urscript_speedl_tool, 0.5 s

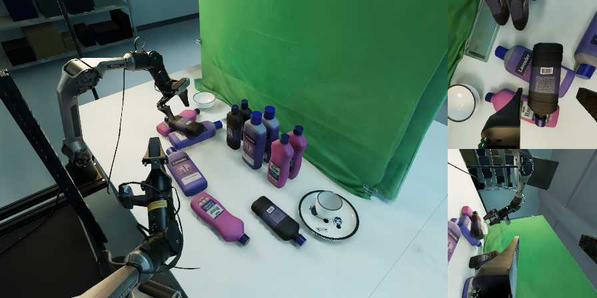R -168 464 478, -19 -27 94, 12 -96 -25, 99. L -182 631 907, 37 92 -13, -52 9 -85, 90. Camera 771, 0 68 73, 100 0 0

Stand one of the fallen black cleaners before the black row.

speedl(in_tool([0.000, 0.000, 0.000, 0.00, 0.00, 0.00]), a=5) # right
rq_move(0) # right
speedl(in_tool([0.000, 0.001, -0.001, 0.01, 0.00, 0.00]), a=5) # left
rq_move(23) # left
